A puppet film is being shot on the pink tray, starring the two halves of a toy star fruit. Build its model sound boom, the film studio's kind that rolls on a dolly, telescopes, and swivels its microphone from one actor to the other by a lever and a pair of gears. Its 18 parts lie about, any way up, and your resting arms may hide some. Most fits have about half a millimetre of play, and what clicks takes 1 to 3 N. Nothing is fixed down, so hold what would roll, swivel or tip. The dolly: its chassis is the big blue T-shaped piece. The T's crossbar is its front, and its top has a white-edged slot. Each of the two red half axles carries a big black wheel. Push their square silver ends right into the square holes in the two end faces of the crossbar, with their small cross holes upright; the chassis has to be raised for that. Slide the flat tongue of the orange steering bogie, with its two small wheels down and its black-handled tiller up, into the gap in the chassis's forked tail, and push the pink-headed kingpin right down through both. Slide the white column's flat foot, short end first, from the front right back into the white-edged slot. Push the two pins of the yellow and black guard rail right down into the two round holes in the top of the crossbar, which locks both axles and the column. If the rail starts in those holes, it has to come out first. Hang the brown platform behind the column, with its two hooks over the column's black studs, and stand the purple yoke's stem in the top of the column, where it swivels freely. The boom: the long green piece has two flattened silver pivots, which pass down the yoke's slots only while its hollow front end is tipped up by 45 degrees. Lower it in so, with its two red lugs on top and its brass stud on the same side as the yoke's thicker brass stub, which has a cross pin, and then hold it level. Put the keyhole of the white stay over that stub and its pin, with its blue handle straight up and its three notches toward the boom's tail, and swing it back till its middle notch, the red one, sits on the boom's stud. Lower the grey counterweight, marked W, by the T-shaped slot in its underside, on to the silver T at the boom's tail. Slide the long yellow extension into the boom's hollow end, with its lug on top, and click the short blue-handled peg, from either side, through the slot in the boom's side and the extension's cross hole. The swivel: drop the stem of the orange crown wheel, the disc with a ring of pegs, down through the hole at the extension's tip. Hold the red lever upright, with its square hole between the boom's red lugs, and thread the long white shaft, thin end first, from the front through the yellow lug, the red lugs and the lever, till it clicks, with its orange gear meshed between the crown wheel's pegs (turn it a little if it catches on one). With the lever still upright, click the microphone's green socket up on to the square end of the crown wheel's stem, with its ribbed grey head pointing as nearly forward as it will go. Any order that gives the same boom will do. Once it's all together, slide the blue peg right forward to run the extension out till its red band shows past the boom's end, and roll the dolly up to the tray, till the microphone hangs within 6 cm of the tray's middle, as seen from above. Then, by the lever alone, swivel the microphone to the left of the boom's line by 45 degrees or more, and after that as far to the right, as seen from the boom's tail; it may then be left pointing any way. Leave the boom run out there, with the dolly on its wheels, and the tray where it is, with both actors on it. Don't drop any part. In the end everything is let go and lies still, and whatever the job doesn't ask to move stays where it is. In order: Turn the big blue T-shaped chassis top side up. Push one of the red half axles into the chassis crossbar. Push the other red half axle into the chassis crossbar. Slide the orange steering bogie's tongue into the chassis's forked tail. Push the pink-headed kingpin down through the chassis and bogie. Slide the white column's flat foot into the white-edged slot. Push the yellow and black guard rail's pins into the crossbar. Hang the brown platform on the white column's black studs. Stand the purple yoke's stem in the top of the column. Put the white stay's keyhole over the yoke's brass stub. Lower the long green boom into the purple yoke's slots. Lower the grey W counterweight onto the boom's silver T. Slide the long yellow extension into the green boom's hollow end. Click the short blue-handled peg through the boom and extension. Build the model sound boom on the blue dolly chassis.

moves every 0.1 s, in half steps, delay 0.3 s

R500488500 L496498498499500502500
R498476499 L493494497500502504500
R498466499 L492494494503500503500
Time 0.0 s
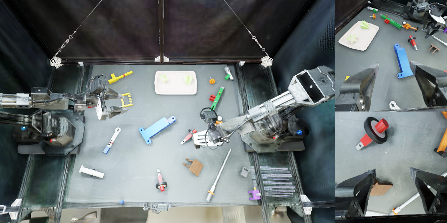C566 R540731315485599506598514512062 L456696348587543521532481407061

R493468497 L494492493497504503500
R488464497 L493492495494504504500
R486460496 L492490494491504505500
R486454496 L492484494489502504500
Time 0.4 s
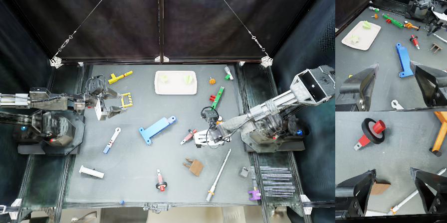C566 R541729315487599507599512512062 L455696349587544523533484407061

R486452496 L496478494488502502500
R486456496 L497474497490500498500
R487454499 L497474497493500501500
R489454500 L494474498497504507500
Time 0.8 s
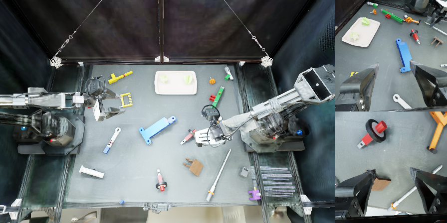C566 R541724315487599507599512512062 L453696348584549521531487406061

R490452502498498504500 L493472497500506511500
R488452503499498506500 L493474497499506513500
R489452504 L493474497499506513500
R492454508499496506500 L494474498500506511500
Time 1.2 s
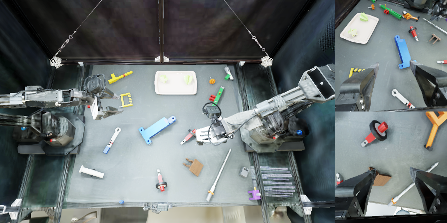C566 R541719315487599507599512512062 L451695347582554518531485406061

R495456511500492504500 L494476498501506509500
R495456515500490504500 L494476498502506510500
R495456515499490506500 L494474498501506509500
R497456516499492506500 L495472496501506509500
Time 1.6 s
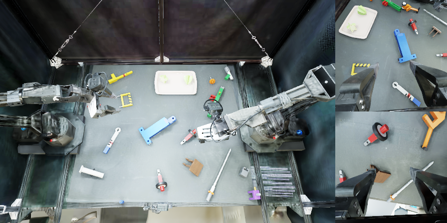C566 R542713317487599507598512515062 L448694347577562515529487405061

R499458517500492504500 L494476498502506510500
R493466510500494504500 L499480497501504507500
R495466511500490504500 L496478498501506507500
R498464514502484505500 L493476497502508512500
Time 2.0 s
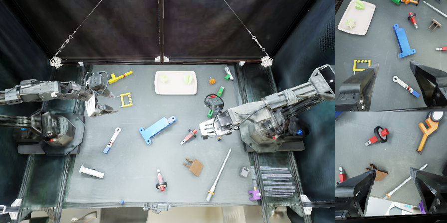C566 R544708320486599506597512522062 L446692346572568512527489404061

R498460519502482505500 L491476496502508516500
R498460521501482507500 L491474496501508518500
R495468515499488506500 L494480498502506512500
R495472511502482505500 L490476493500510515500
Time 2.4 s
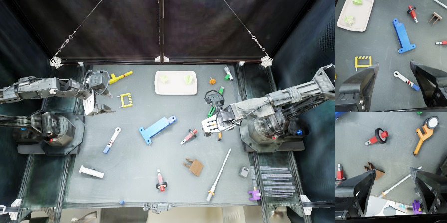C566 R545704322486599506595511530062 L444690345567574510524492403061

R494476508502474505500 L484472491501512522500
R491474505502474505500 L483472493501512522500
R492476508502474505500 L483470493500514524500
R492474508504472506500 L481470489502516527500
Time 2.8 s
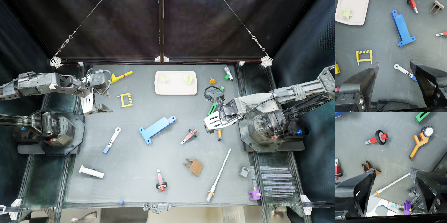C566 R546701325485599506590511542062 L442688345558581507521494402061

R494476508504474506500 L484472491501514522500
R492474508504474506500 L483472488500514524500
R492474508504470506500 L481470489502514527500
R492476508502474505500 L483472488502514525500
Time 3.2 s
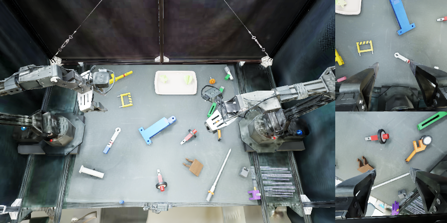C566 R547700326484599505582510556062 L438686344545589504516496401061

R494476508502476505500 L483472488501512518500
R492476508502474505500 L481470488501510513500
R492474508504474506500 L479470489500508511500
R493474510504468506500 L488476493502506505500
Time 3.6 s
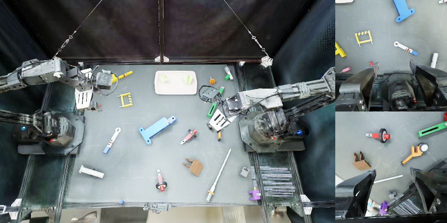C566 R547698327483598505571509570062 L434683343530595502510499400061

R496472509504462506500 L498484495
R495470511504460506500 L504488495
R494470513506460507500 L504490495
R494470513506460507500 L504490495
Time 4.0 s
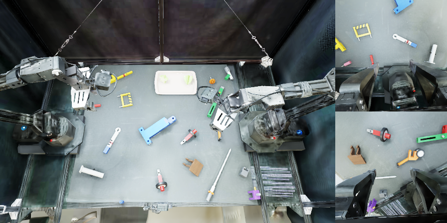C566 R548696329482598504554507584062 L430679341521598501506499400061

R495470511504460506500 L504490495
R496466514502470505500 L503492497
R499462517502478505500 L501494498
R500460520502482505500 L501496498
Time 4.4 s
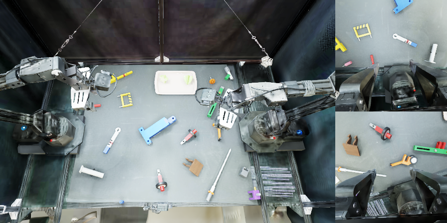C566 R549693331481598502529503596062 L430679341521598501505500400061

R500460520502484505500
R499464517500486504500
R498464514499490506500
R498468514499494506500
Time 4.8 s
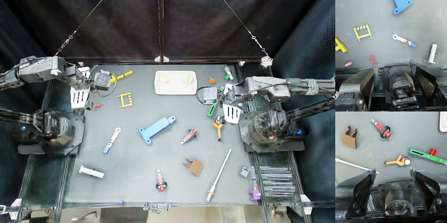C566 R551690334480598501514502599062 L431678341522598501505500400061

R499470513499496506500
R499470513500496504500
R495472511500496504500
R493472510499496506500
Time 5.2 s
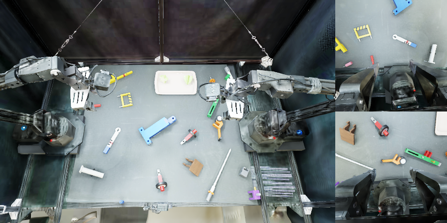C566 R552686337480598500506501600062 L431678341522598501505500400061

R494474508499498506500
R496476509500498504500
R495476507
R495476507499498506500
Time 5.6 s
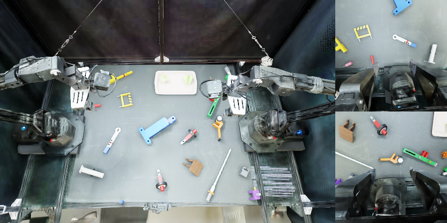C566 R553684339480598500503500600062 L431678341522598501505500400061

R495476507499498506500
R495478507499498506500
R495478507
R493478506500498504500
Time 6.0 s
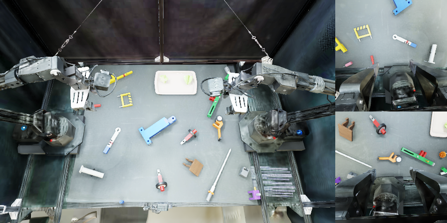C566 R554682341480598500501500600062 L431678341522598501505500400061

R493478506
R495478507500496504500
R495478507
R495480507
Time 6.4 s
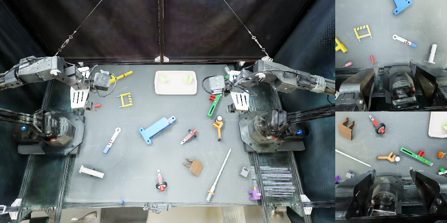C566 R555680342480598500500500600062 L431678341522598501505500400061

R493480506
R492482503
R493484501
R491486501499498506500
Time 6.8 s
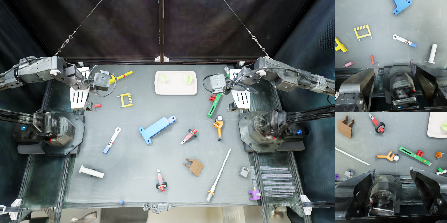C566 R555679343480598500498500600062 L431678341522597501505500400061

R491486501499498506500
R491486501
R491490501
R494494499
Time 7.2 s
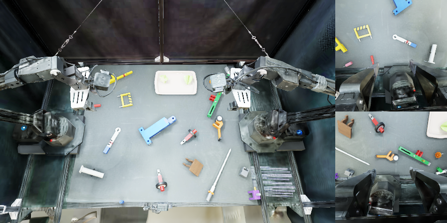C566 R555679343480598500497500600062 L431678341522597501505500400061

R496496500
hold
hold
hold
